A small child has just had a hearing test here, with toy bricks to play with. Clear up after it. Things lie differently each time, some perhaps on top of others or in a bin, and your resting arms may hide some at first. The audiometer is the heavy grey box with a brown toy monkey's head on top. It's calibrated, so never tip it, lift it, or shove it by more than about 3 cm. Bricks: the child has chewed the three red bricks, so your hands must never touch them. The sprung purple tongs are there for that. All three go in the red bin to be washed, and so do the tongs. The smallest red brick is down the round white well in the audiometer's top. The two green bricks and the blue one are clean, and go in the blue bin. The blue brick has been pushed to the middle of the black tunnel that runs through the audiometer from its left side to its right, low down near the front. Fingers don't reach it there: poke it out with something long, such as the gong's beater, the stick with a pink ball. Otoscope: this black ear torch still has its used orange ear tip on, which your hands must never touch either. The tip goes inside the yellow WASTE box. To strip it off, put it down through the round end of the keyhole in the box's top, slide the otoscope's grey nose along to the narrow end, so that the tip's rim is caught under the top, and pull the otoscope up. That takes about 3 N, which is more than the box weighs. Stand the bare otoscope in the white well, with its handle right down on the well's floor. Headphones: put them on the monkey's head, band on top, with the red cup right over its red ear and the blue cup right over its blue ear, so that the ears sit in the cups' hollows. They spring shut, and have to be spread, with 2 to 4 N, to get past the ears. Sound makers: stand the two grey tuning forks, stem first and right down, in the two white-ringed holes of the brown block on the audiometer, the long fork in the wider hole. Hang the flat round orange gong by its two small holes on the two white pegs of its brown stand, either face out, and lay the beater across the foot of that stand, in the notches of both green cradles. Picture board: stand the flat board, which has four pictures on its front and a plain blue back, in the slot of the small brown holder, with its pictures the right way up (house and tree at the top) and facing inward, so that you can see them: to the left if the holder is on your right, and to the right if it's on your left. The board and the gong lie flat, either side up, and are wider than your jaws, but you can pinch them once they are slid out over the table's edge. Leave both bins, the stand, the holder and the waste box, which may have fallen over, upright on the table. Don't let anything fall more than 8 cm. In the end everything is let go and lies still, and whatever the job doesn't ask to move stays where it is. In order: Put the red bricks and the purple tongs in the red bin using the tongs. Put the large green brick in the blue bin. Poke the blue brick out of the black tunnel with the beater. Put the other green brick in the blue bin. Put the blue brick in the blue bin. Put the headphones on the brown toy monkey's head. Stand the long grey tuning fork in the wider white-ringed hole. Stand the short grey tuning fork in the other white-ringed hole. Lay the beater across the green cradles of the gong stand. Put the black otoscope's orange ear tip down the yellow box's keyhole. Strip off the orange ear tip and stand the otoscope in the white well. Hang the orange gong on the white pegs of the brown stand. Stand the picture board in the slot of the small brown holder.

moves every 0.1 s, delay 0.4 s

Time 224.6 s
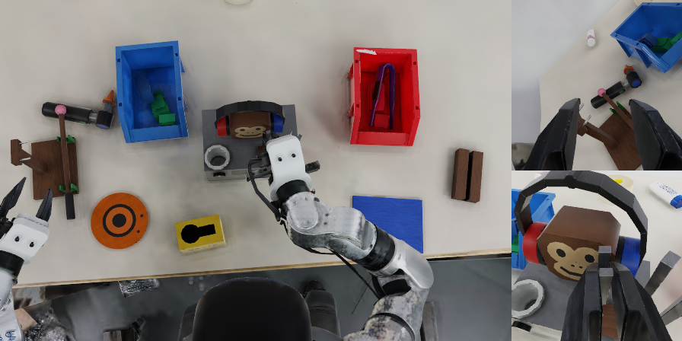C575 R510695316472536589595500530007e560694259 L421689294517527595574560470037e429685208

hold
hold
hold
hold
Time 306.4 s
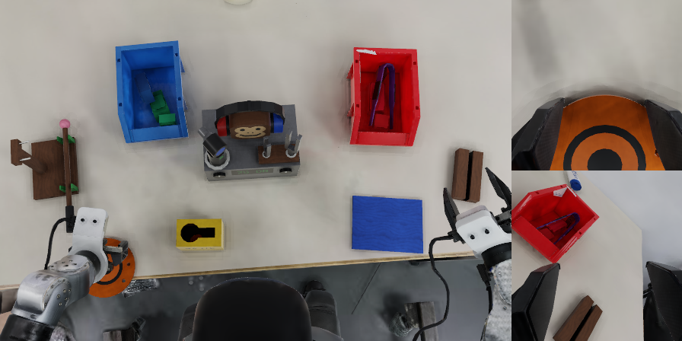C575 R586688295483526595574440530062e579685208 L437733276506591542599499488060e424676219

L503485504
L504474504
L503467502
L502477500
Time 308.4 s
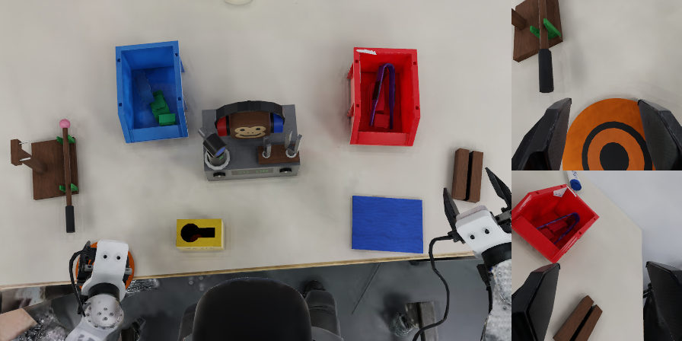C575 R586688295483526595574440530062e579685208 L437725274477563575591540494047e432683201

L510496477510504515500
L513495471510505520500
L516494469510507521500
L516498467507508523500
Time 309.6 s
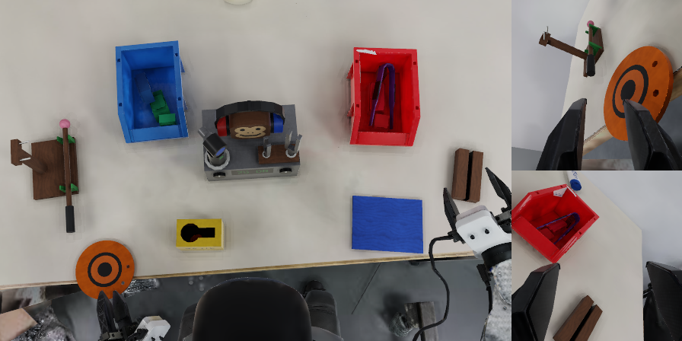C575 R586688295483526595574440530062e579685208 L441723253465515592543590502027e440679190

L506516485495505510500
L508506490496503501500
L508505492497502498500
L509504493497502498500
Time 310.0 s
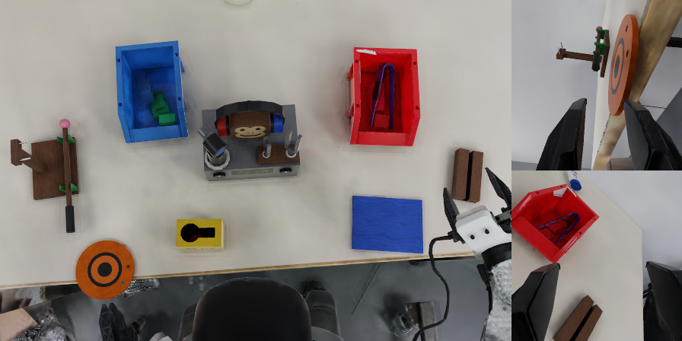C575 R586688295483526595574440530062e579685208 L438730248469499595507600504027e443687191

L509504494497501498500
L507503495
L504502497
L502501499
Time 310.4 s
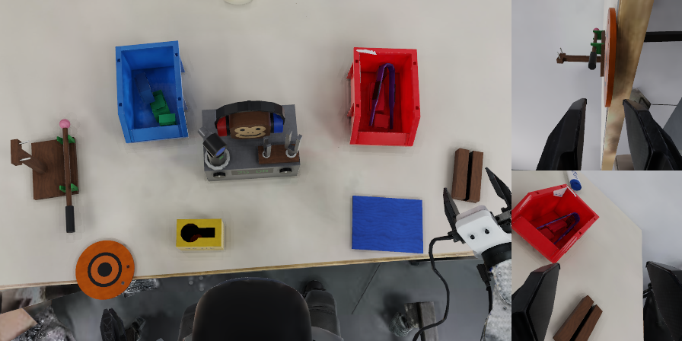C575 R586688295483526595574440530062e579685208 L438732247471498596500600502027e444689191

hold
hold
hold
hold
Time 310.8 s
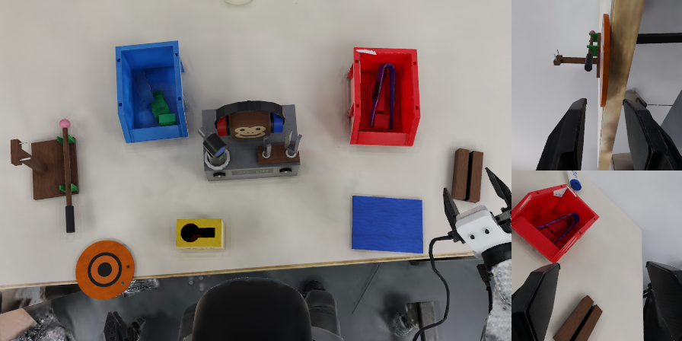C575 R586688295483526595574440530062e579685208 L440733245472500596501600500027e444689191

L497501511
L494501521
L493500525
L491499523
L491499520
L492499519
L494498513
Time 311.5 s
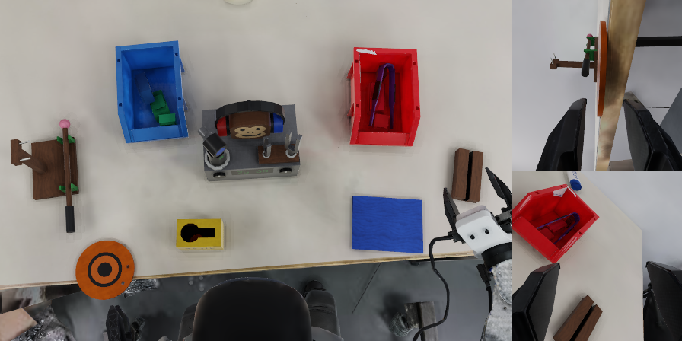C575 R586688295483526595574440530062e579685208 L440734249473502596502600499027e443690192

L495498507
L496498504501499500472
L497498503501500500472
L497498504501500500487
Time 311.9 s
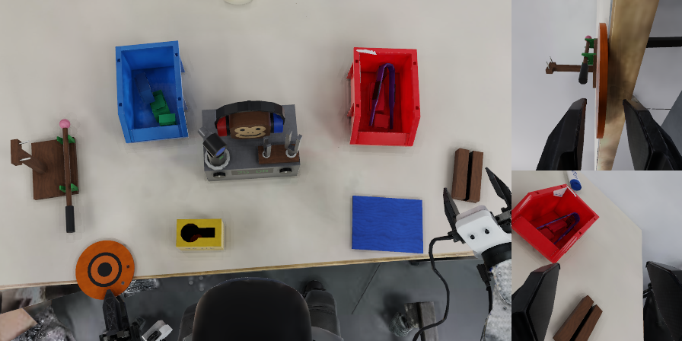C575 R586688295483526595574440530062e579685208 L438734256473502596502600498027e442691195

L498500503
L498500502
hold
L499494501
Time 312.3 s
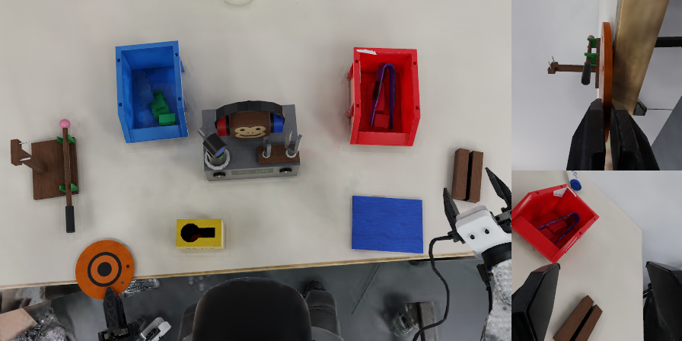C575 R586688295483526595574440530062e579685208 L438733256473501596501600499005e442691195

L499488501
L500482500
L500478501
L501470502504500501496
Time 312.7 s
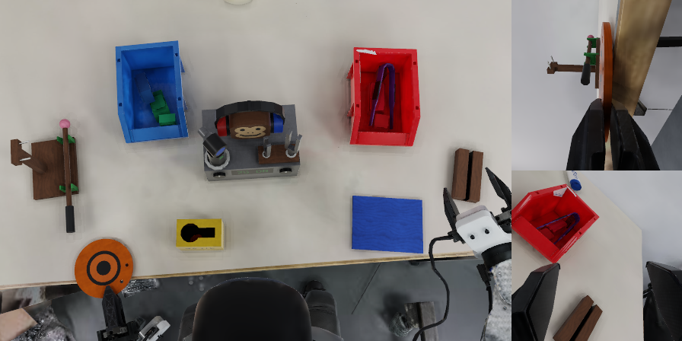C575 R586688295483526595574440530062e579685208 L437733257473501596502600499005e441691195

L501464502504500501496
L501472502504500501496
L501483504504500501496
L500492503503500502496
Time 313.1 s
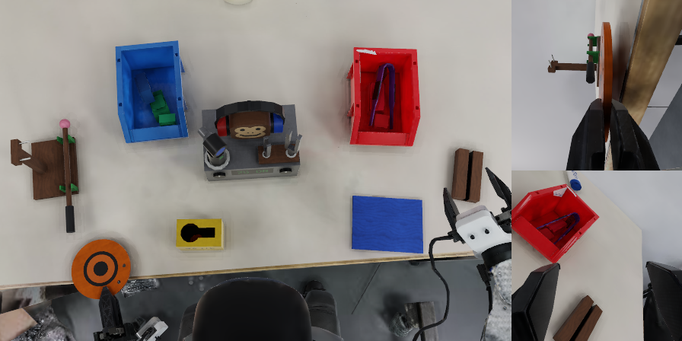C575 R586688295483526595574440530062e579685208 L437729256472505596504600496005e440686193

L500493502503501502496
L501494501503501502496
L501494501503501502496
L501495501
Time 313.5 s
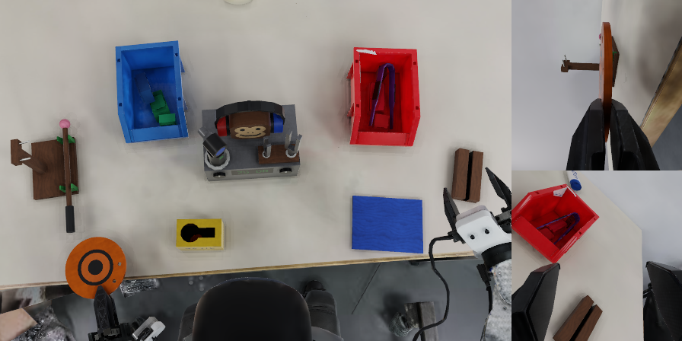C575 R586688295483526595574440530062e579685208 L437723256471504596504600497005e438682192

L500497500
hold
hold
hold
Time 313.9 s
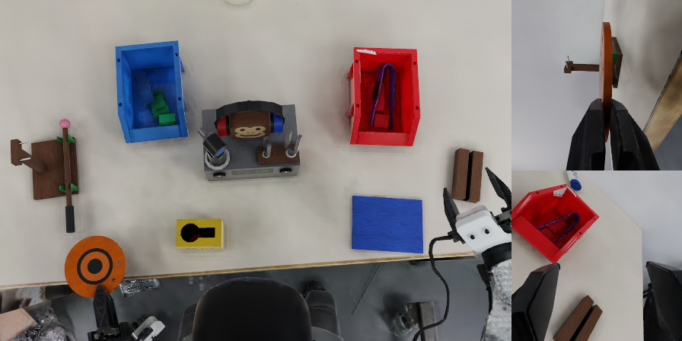C575 R586688295483526595574440530062e579685208 L437722257472502596503600498005e438682192

hold
L494492517500493487496
L488485535500486475496
L484481544500485468496
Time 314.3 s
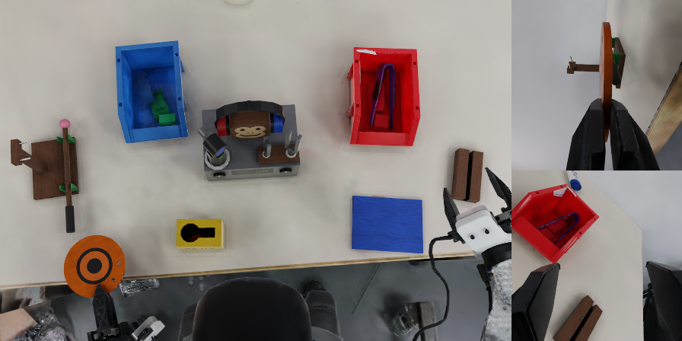C575 R586688295483526595574440530062e579685208 L437721257472501596502600499005e438682192

L484482544501488468496
L485484539502493470496
L485485537503495472496
L485485535503497473496
L486484536504498474496
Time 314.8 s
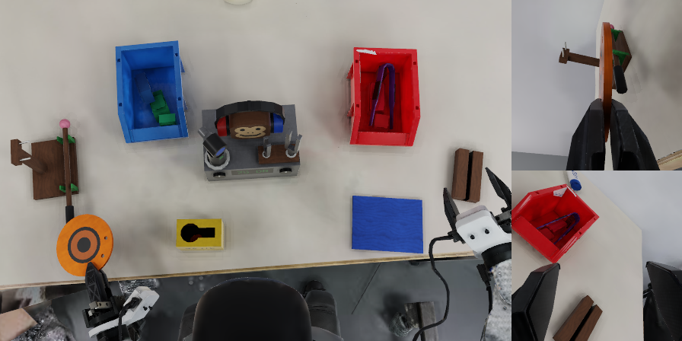C575 R586688295483526595574440530062e579685208 L433717268461510591528596501005e437683194

L486485532503499476496
L487486529503499477496
L486489525501499480496
L487488524502499482496e490501520
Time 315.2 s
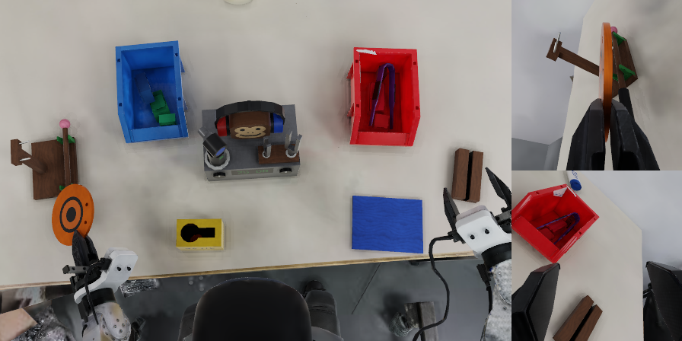C575 R586688295483526595574440530062e579685208 L428713280460522589558581506005e435687199

L488490519501499485496e491499517
L489491517501499485496
L490491516502499486496
L490490516502500486496
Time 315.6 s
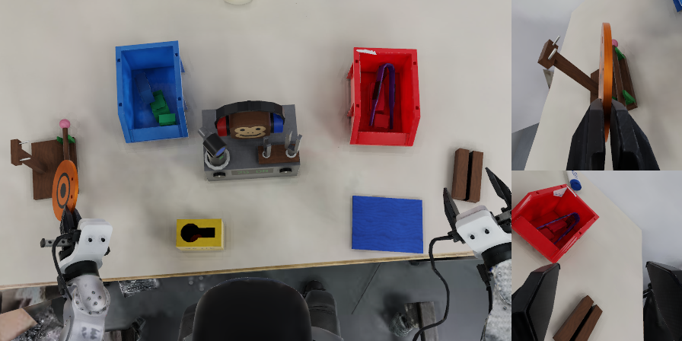C575 R586688295483526595574440530062e579685208 L425709290466530589577563508005e434691205

L490490516502500486496
L489489517502499485496
L490491516502499484496
L490493515501498483496
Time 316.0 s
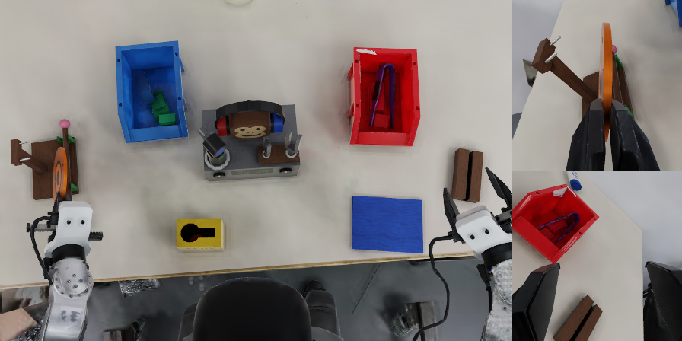C575 R586688295483526595574440530062e579685208 L422709295471537588587549508005e431691210

L489495514500498481496
L489494515501498480496
L485497514500497478496
L482500513500496476496
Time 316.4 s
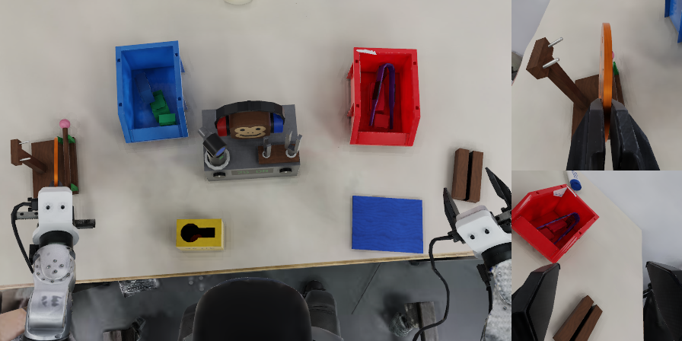C575 R586688295483526595574440530062e579685208 L419708300477543587594532509005e430692216

L486497509501497483496
L492493506503498491496
L498488505504500497496
L499485506505500499496
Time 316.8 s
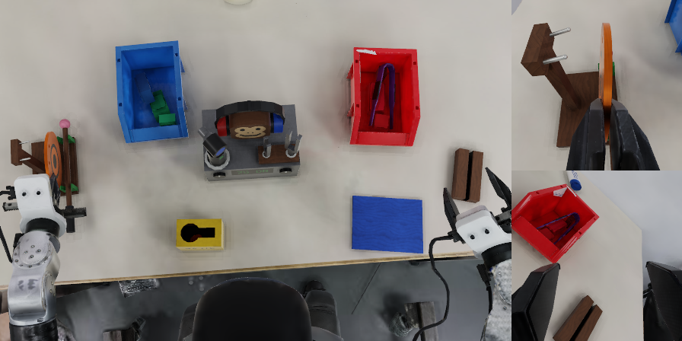C575 R586688295483526595574440530062e579685208 L416710303485550585599510512005e429692221

L499485506505500499496
L499485507505500499496
L499489505504501500496
L499493503
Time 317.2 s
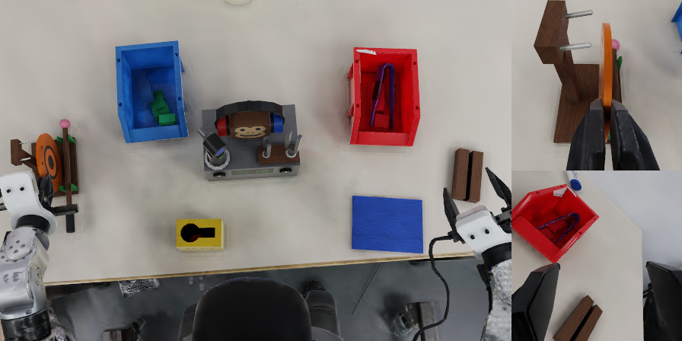C575 R586688295483526595574440530062e579685208 L413713303488554583599500515005e429692224

L499496502
hold
hold
hold
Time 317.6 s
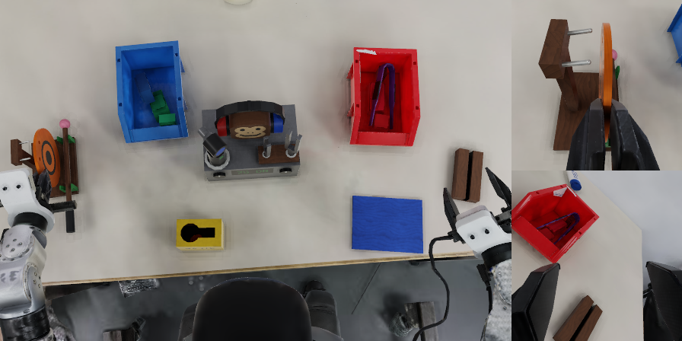C575 R586688295483526595574440530062e579685208 L413710305488551585599499514005e428691224

hold
L499498500501500500496
L498497500
L498498500
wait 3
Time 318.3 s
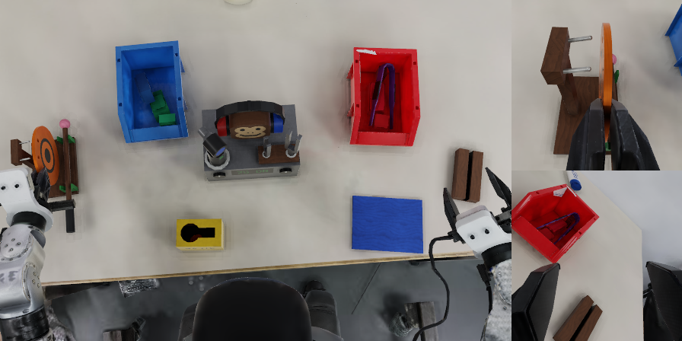C575 R586688295483526595574440530062e579685208 L413709305489550586599499514005e428691224

L498500499501499500496
L497501499
L497501499
L499502499
L498502499
L497502499
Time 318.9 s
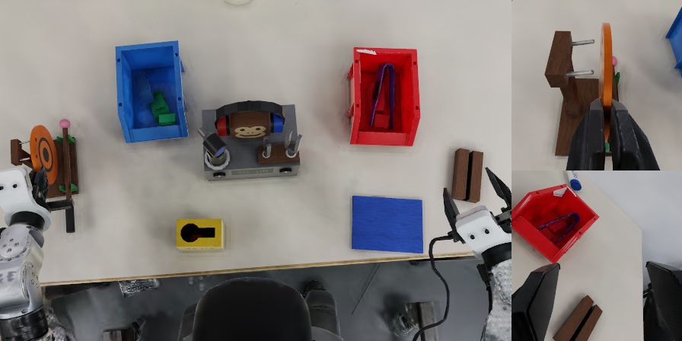C575 R586688295483526595574440530062e579685208 L412708305488549586599499514005e428691224

L496502498
L495501499
L494501499
L493501499
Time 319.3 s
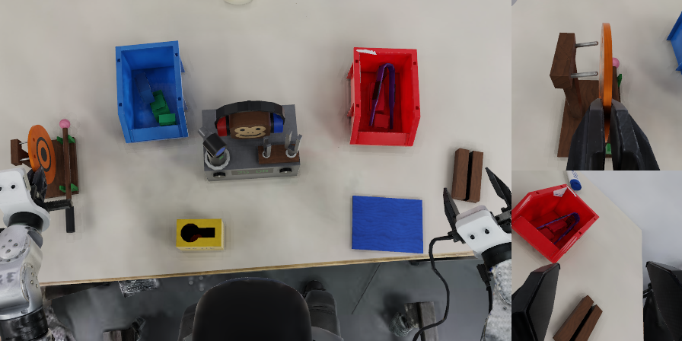C575 R586688295483526595574440530062e579685208 L412708305488549586599498515005e428691224

L496501499
L498501499
hold
hold
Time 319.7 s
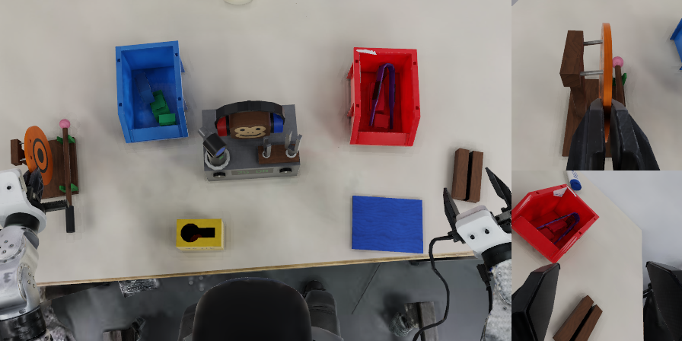C575 R586688295483526595574440530062e579685208 L410709305488549586599498515005e428691224

L499501499500500501508
L498501499
L497501499499500500490
L497502500
L496502499
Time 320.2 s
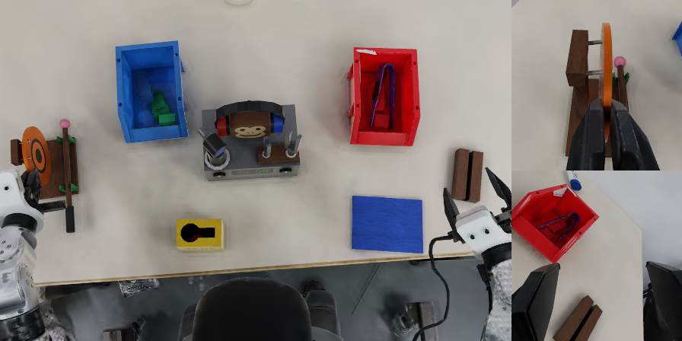C575 R586688295483526595574440530062e579685208 L409709305488549586599498515005e428690224

L496503500
L498502500
L499502500
L501501500500500501514
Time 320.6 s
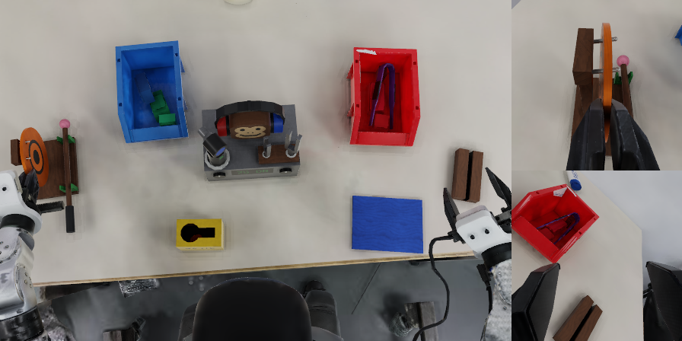C575 R586688295483526595574440530062e579685208 L408709304487549586599499515005e428690224

L501501500499500501513
L502502500499500500509
L502504499
L502503500
